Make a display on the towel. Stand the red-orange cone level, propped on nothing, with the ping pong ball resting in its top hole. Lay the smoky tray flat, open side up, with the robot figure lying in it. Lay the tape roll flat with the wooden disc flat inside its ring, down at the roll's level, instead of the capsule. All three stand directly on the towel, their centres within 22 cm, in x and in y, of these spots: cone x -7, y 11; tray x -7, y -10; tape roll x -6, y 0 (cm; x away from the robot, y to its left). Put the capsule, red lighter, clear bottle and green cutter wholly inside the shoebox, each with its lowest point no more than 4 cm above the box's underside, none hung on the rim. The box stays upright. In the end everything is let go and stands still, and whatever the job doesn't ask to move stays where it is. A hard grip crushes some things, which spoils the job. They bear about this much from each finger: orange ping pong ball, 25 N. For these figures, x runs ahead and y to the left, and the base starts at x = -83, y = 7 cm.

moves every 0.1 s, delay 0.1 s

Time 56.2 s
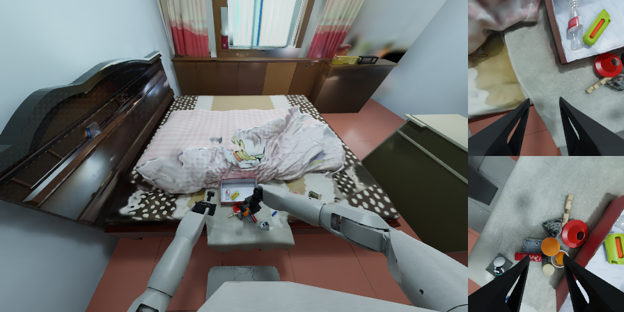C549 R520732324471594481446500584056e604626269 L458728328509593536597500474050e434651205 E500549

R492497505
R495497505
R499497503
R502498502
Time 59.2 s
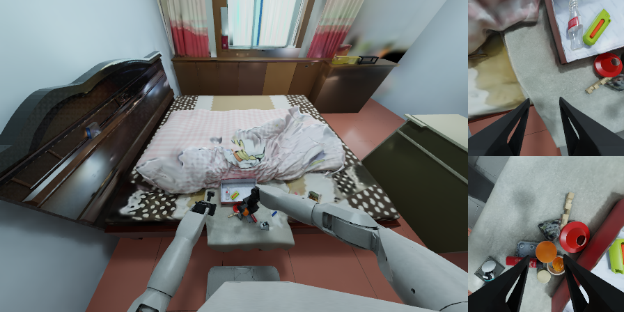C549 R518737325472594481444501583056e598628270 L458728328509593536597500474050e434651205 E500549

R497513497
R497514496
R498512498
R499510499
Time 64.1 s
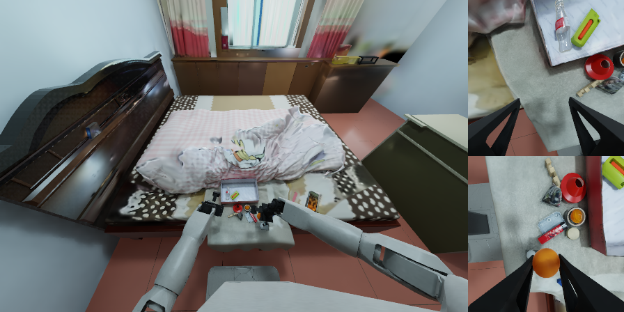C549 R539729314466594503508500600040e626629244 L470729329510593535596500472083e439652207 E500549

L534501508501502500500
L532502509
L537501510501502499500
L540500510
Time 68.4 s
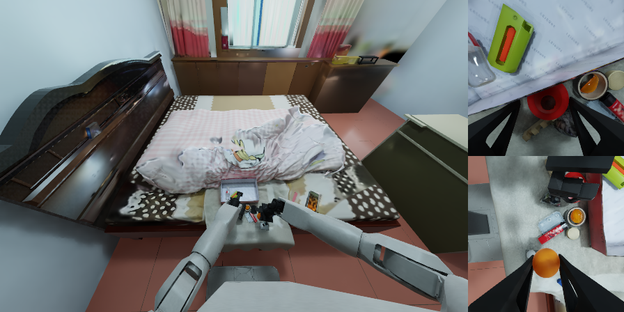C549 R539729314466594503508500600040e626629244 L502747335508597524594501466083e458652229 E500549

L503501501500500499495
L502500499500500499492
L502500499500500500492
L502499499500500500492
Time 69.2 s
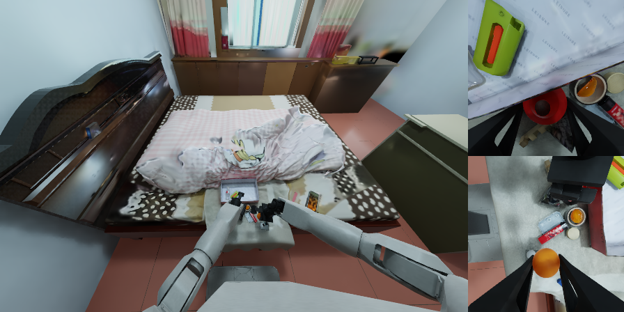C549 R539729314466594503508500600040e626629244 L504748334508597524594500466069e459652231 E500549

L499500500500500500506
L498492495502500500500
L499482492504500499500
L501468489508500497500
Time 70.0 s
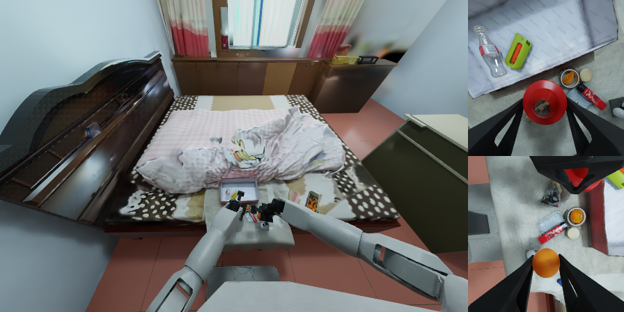C549 R539729314466594503508500600040e626629244 L504732331513592537594500466069e451653218 E500549

L497495500
L499498501
L501498501
L502498500
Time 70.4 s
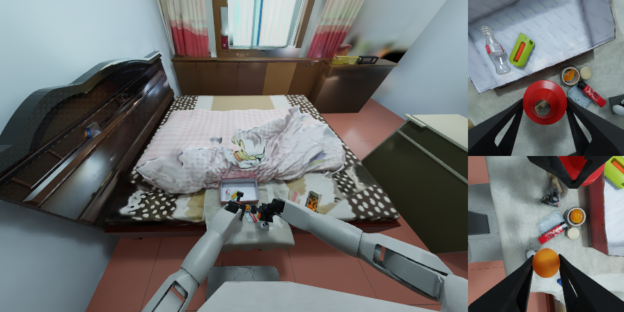C549 R539729314466594503508500600040e626629244 L503731330513592537594501466069e448653216 E500549

L502498500
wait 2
L497498491
L494498481
L491498470501500499500
L485505457
L484508457500500501500e472495468
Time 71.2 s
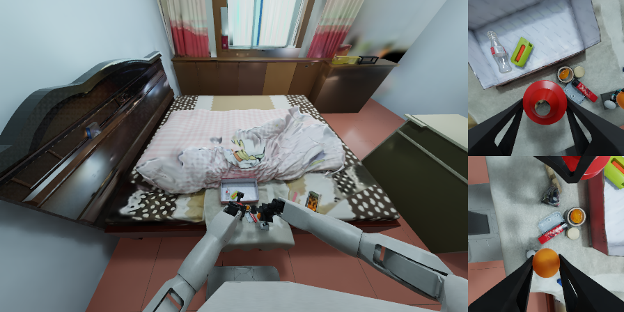C549 R539729314466594503508500600040e626629244 L502727324515590540594500465069e444653210 E500549

L485506459e471493471
L485502461501500500500
L485499465
L489514468
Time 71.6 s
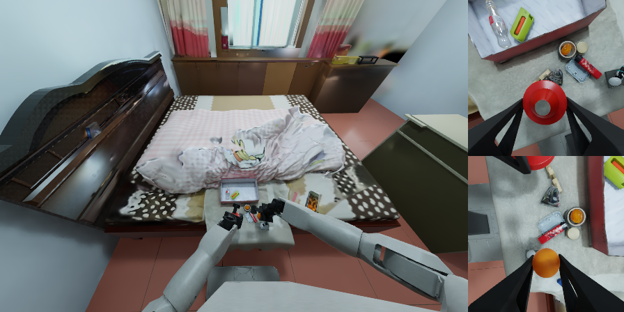C549 R539729314466594503508500600040e626629244 L497728311514590542594501467069e435651199 E500549

L490527472e485494489
L492530478e487495496
L493517488
L494514496
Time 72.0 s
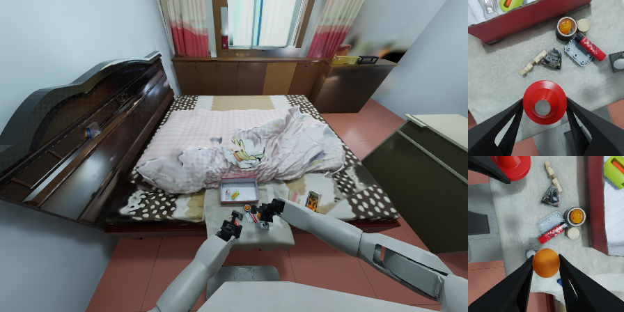C549 R539729314466594503508500600040e626629244 L496737302515590540594500466069e432650195 E500549

L497515500
L499514501
L498513501
L503510499
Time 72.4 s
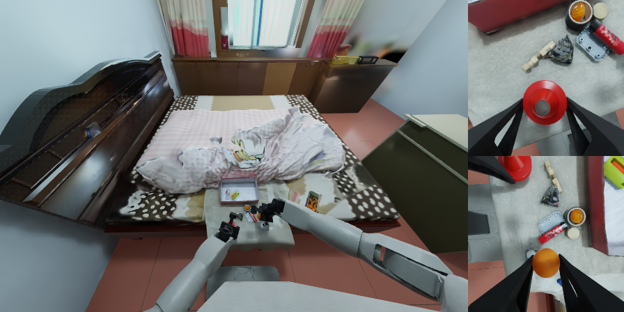C549 R539729314466594503508500600040e626629244 L492743302513590541594501467069e431650196 E500549

L504507500e498499506
L502506500e497499506
L500506501
L496508501
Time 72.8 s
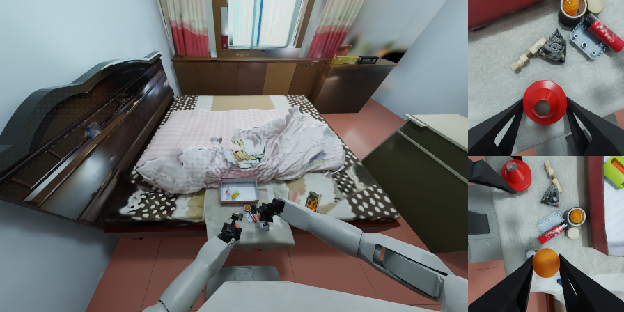C549 R539729314466594503508500600040e626629244 L496746301515590540594499466069e432650198 E500549

L496507501
L499503501501501500521
L500500501501501500521
L499499501501500500514
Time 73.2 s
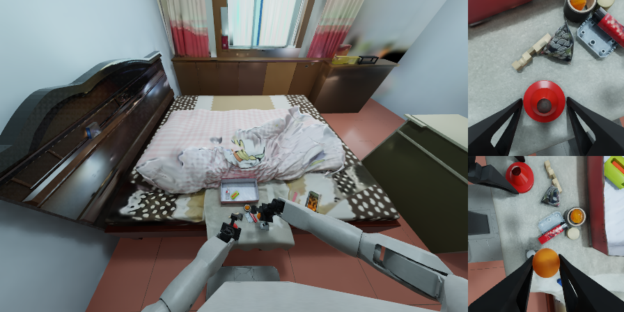C549 R539729314466594503508500600040e626629244 L495747302515590541594500466087e432650199 E500549

hold
L498500499
L499500498
L498500499
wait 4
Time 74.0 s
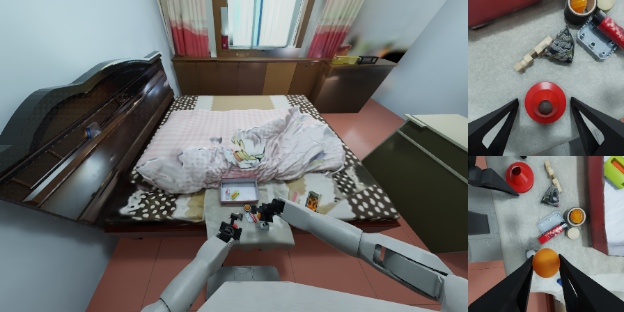C549 R539729314466594503508500600040e626629244 L494747302515590542594500466088e431650198 E500549

L500488500
L500478500
L492471501
L481472501498499500500
L476478501
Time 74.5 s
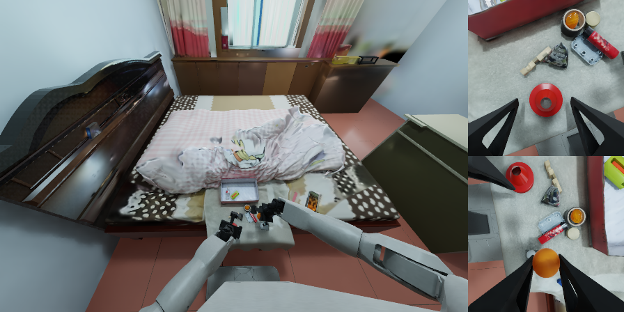C549 R539729314466594503508500600040e626629244 L492738303515590541594500466088e428649197 E500549

L471486503498498501500
L469491503
L465493502498499500500e471488505
R494499498 L461493504498498501500e468486507
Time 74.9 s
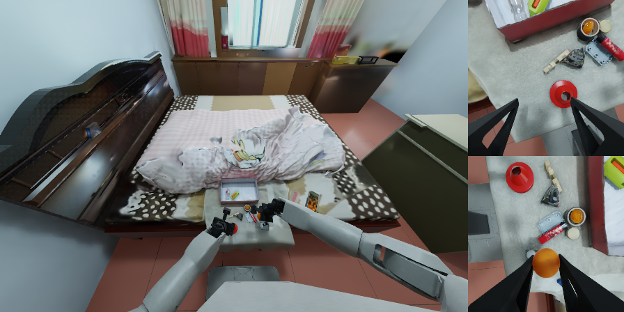C549 R539729314466594503508500600040e626629244 L480733305514591540595499468088e420646196 E500549

R488498497 L458491508498498502500
R483498496 L462489510
R473497493 L465488510499499500500
R464497491 L466489508499498500500
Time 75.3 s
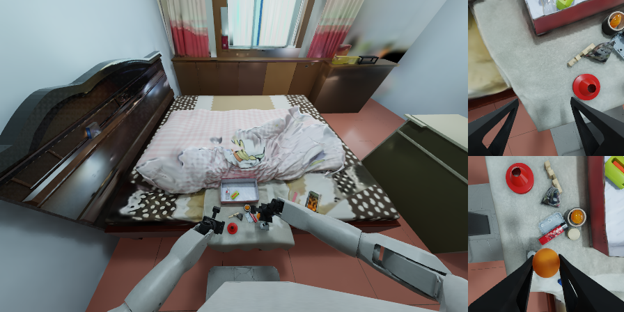C549 R538729314467594503509500600040e625630244 L467731307511592538595501470088e410642198 E500549

R460496489 L463491507498498501500e473484508
R459496489 L463491507e471482510
R459496489 L462491508498499501500
R461497490 L466490509
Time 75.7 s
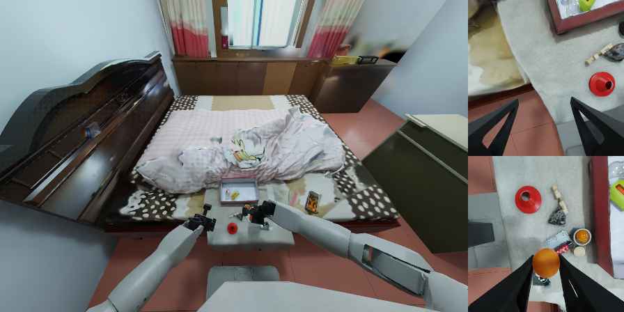C549 R523728310467594502509501600040e618634245 L451728309510593536596500472088e401636200 E500549

R460496489 L476492507
R459496489 L482495504499499500500e482487509
R462496490 L488496502e483487510
R465496491 L492496504
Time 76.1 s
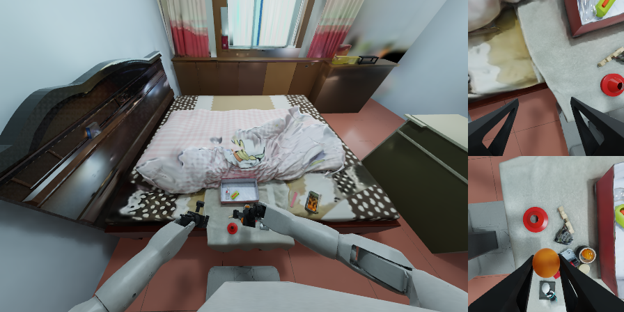C549 R509727306466594502509501600040e611637246 L444726310511593534596499473088e395632202 E500549

R472497493 L494496505
R477498494 L499497503
R482498495e485507496 Le493493508
R485499496e487506495 L502499500e491492509
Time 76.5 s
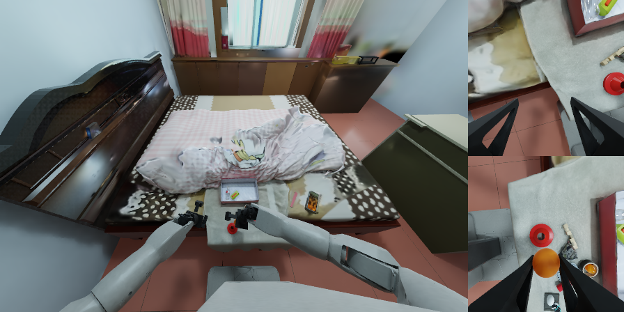C549 R500725304466594503508499600040e605640246 L442725312510593536597500474088e392630204 E500549

R489500495 L498497503
R491500496 L497497503
R492499497
R490499498 L502500498e492493508
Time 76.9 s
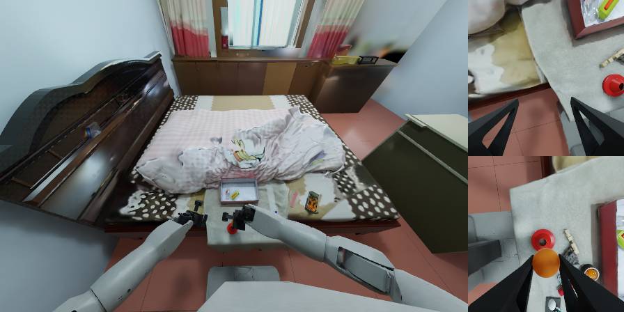C549 R497725303466594503508500600040e602641245 L442725313510593536597500474088e391629206 E500549

R489499497 Le491491510
R489499497 L498498502
R493499497 L496497504
R496500498
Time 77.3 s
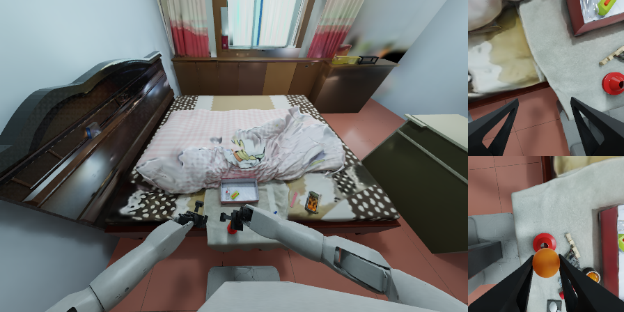C549 R494725302465594502508500600040e601642245 L442725313510593536597500474088e389628207 E500549

L502501497
hold
hold
hold
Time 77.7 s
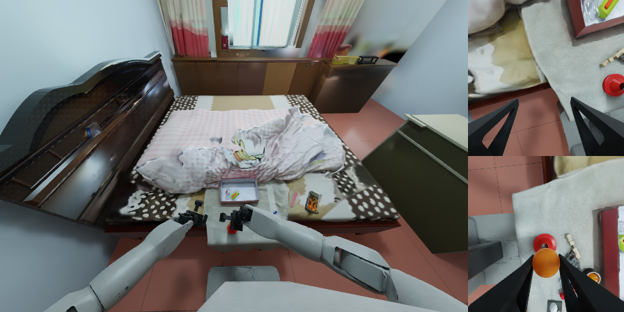C549 R494725302466594502508500600040e600642245 L442725312510593536597500474088e389627207 E500549

hold
hold
hold
hold
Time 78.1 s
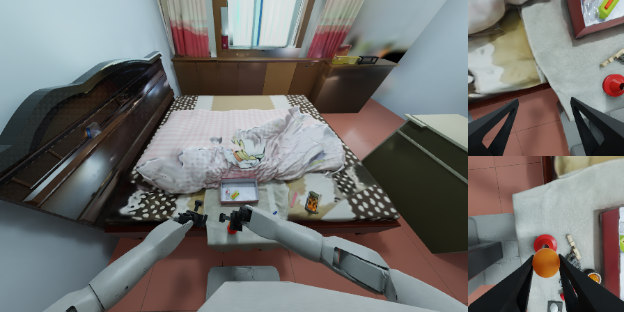C549 R494725302466594502508500600040e600642245 L442725312510593536597500474088e389627208 E500549

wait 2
R500505500
R500510500
R500512499
R499509497
R498507498
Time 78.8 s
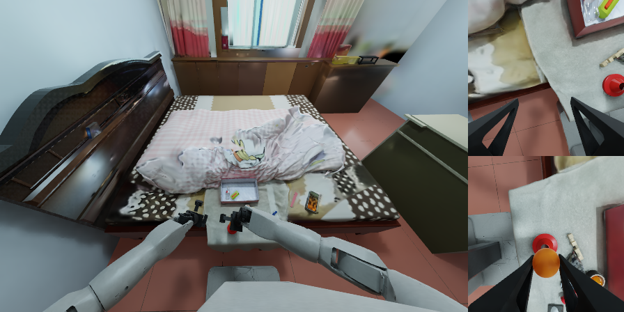C549 R494730302467594503509500600040e598643244 L442725312510593536597500474089e389627208 E500549

R498506499
R498506500
R498506499
R499505499
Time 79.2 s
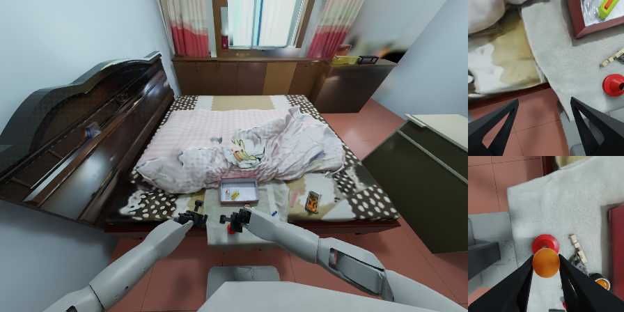C549 R494733301466594503509500600040e597643244 L442725312510593536597500474089e389627208 E500549

R499502499
hold
hold
hold
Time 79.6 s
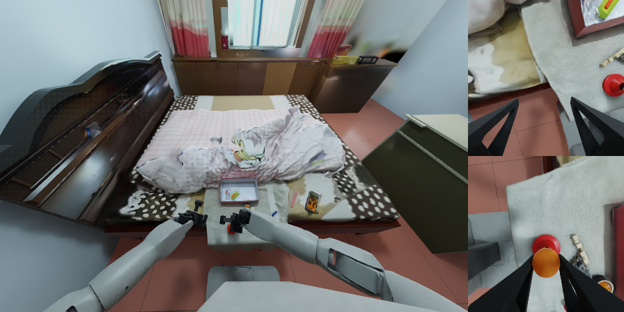C549 R494733301466594502508500600040e597643244 L442725312510593536597500474089e389627208 E500549

hold
hold
R499503501
R498506501
R498505500
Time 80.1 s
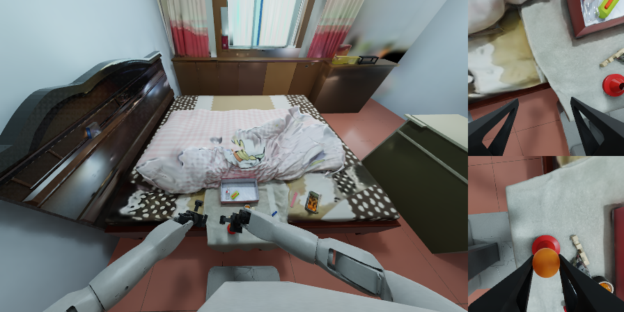C549 R494735302466594503508500600040e596644244 L442725312510593536597500474089e389627208 E500549

R498504499
R499506499
R500506499
R500506498
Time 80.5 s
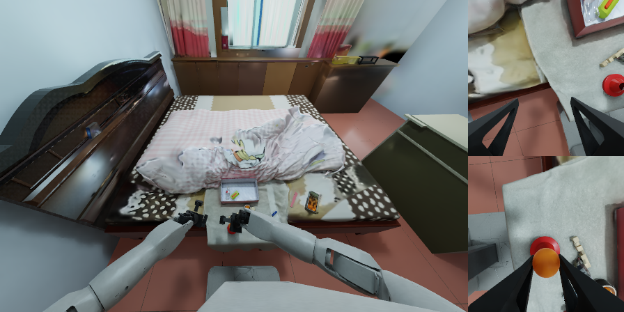C549 R494737302466594503508500600040e595644244 L442725312510593536597500474089e389627208 E500549

R499506498
R499505499
R499503498500500500517
R499501498500500500517
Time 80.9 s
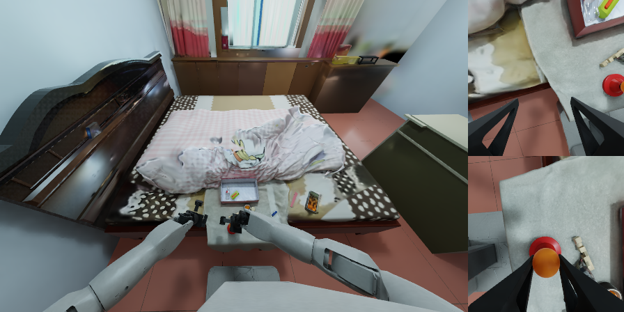C549 R493739302466594503508500600045e594644243 L442725312510593536597500474089e389627208 E500549

R499500498500500500511
hold
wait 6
R501488500500500502500
R501476501500501505500
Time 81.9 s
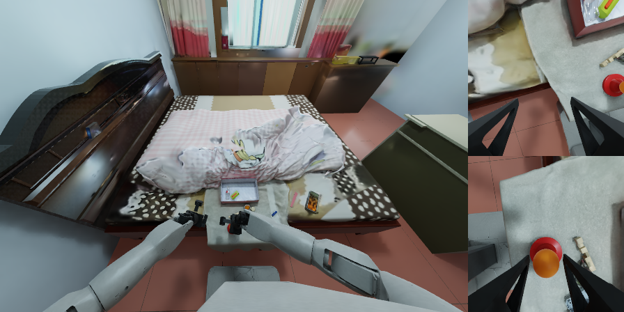C549 R493738301466594503508500600056e595644242 L442725312510593536597500474089e389627208 E500549

R512476503500508505495
R529485508500515502495
R538498505498519499495
R538505499497519498495
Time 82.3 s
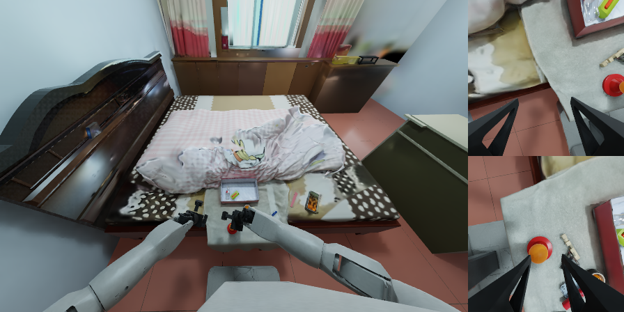C549 R499729306462592511525499597050e600645236 L442725312510593536597500474089e389627208 E500549

R534506498497519499495
R531503499498519500495
R531502501498519499495
R532503501498519499495
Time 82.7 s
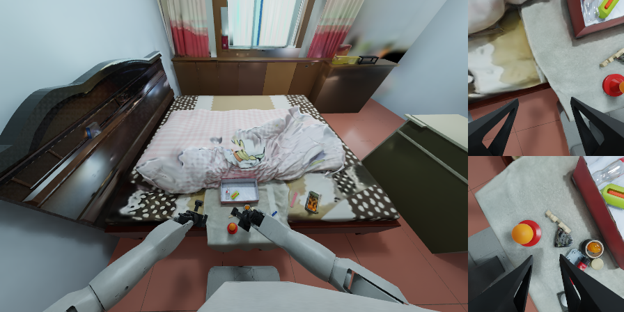C549 R512731308467592520551499586042e602647224 L442725312510593536597500474089e389627208 E500549

R530503500498519499500
R529503500498519499500
R523503498497518500500
R517501499498515501500
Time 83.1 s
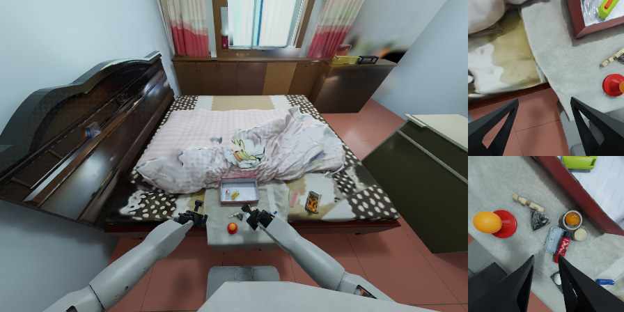C549 R526732311476593527572498569039e600649214 L442725312510593536597500474089e389627208 E500549

R513501499498512501500
R511500499498510501500
R509500500499508501500
R507499500499506500500e499499496
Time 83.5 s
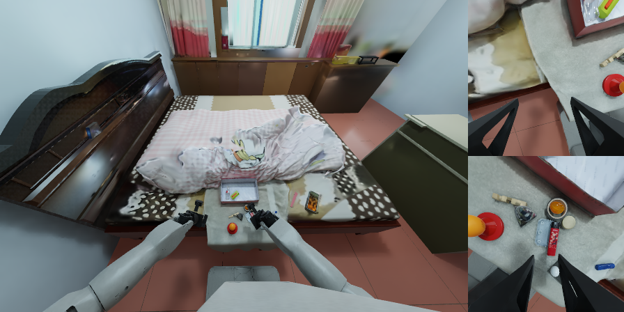C549 R531732312480594529581499559039e597650208 L442725312510593536597500474089e389627208 E500549

R506499500499505500500e501499498
R507498502500505500500
R506498502500504500500
R505499501499504501500
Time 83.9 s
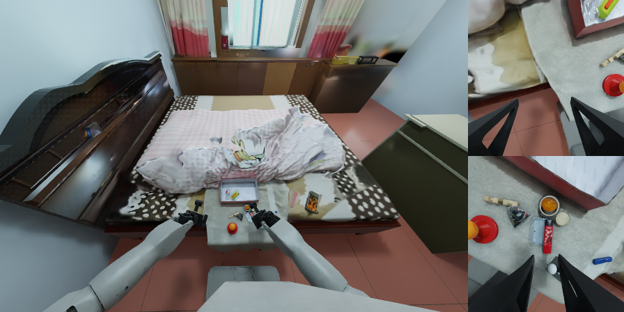C549 R535732313483594531585498552039e596650206 L442725312510593536597500474089e389627208 E500549

R503500499499504501500e503498500
R504500500499504500500e504498501
R504499501
R504498502
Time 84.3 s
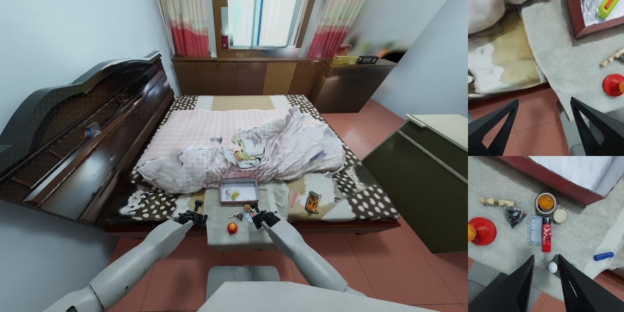C549 R534733312483594529587500549039e595650206 L442725312510593536597500474089e389627208 E500549

R504498502
R504498502
R503498502
R501498502
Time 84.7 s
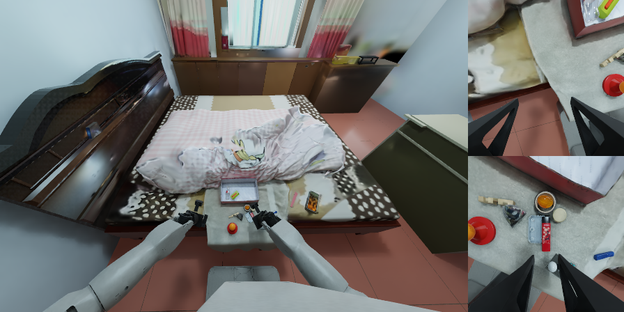C549 R535733312484594529587500548039e596650206 L442725312510593536597500474089e389627208 E500549

hold
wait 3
R499506500
R499511500499500500500
R498513500499501500500
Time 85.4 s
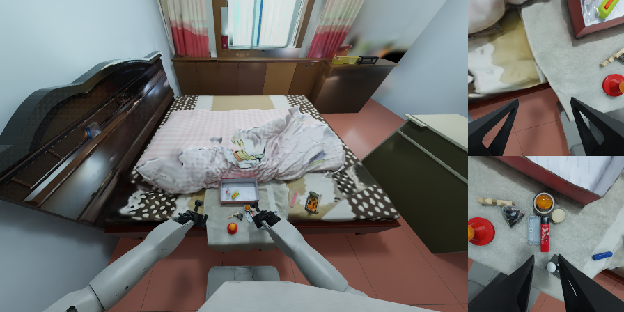C549 R536734313484594529588500548039e595650207 L442725312510593536597500474089e389627208 E500549

R498511500499501499500
R494507500e501499509
R494506501499500500500e504498510
R497505502
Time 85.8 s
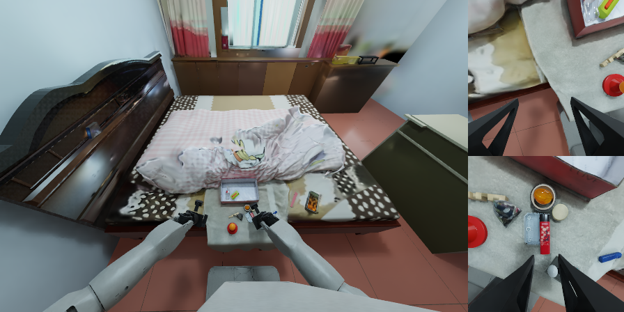C549 R532738311484595527588502548039e595651209 L442725312510593536597500474089e389627208 E500549

R506507504
R503508501
R500505500
R498501500e502498505
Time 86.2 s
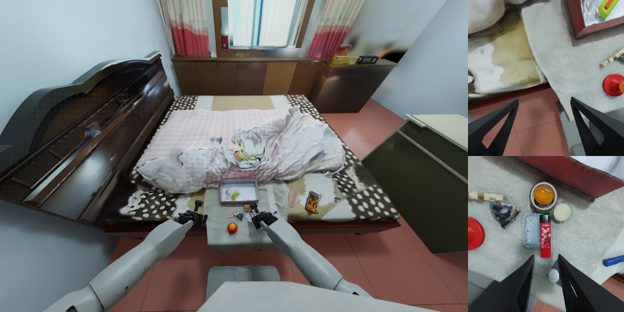C549 R535741312485595527588500547039e595650211 L442725312510593536597500474089e389627208 E500549

R498499501e503498505
R500499502
R503499502
R502499501
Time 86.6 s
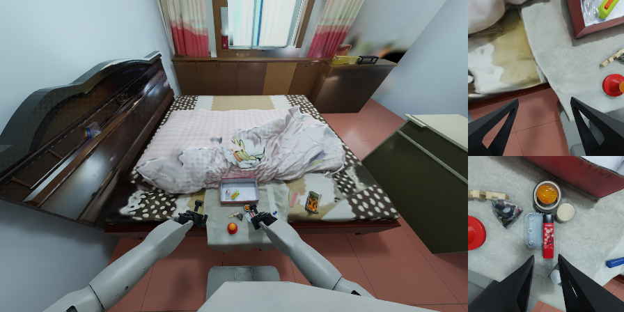C549 R534741312485595527588500548039e596650211 L442725312510593536597500474089e389627208 E500549

hold
hold
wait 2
R500507500499500500500
R501514499
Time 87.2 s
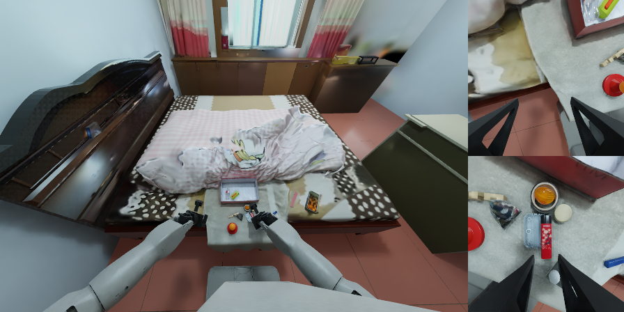C549 R535741313485595527588500547039e596650212 L442725312510593536597500474089e389627208 E500549

R501517499
R498514499e501498510
R495506501500499500495e502498509
R497500503500499500495
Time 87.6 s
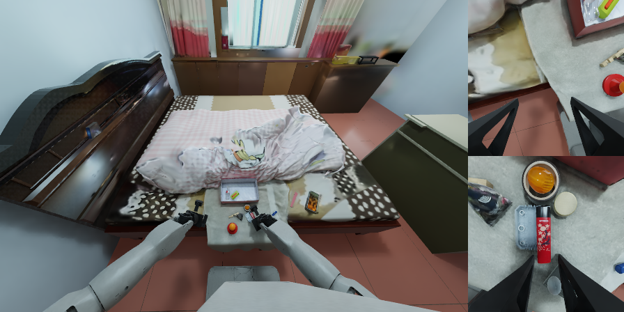C549 R535748311486595526588500548037e596650213 L442725312510593536597500474089e389627208 E500549

R500498503500500500492
R500498501500500501492
R500499500500500501492
R500499500500500500492
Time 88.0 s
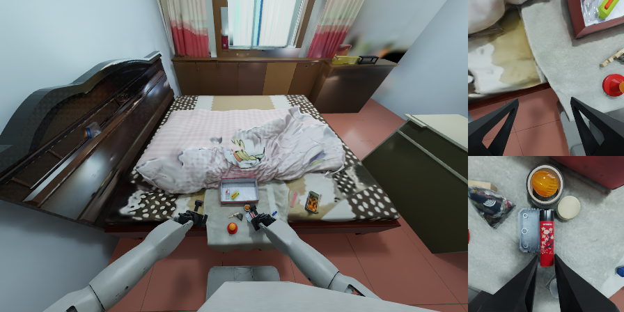C549 R535747312485595527588500548025e596650214 L442725312510593536597500474089e389627208 E500549

R500499500500500500492
R499499499500500500492
R499499500500500500492
R500499500500500500495
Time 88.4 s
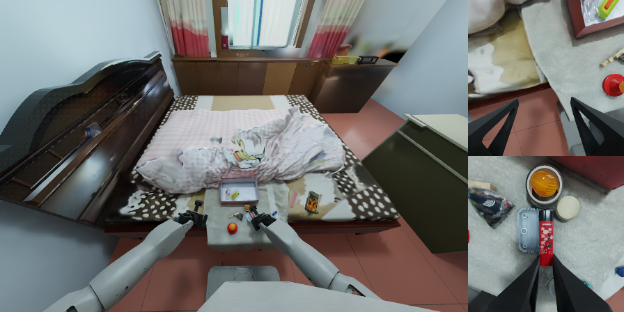C549 R535747312485595527588500548020e596650214 L442725312510593536597500474089e389627208 E500549

R500499500500500500506
R499492500
R500485500
R500472501502500501500
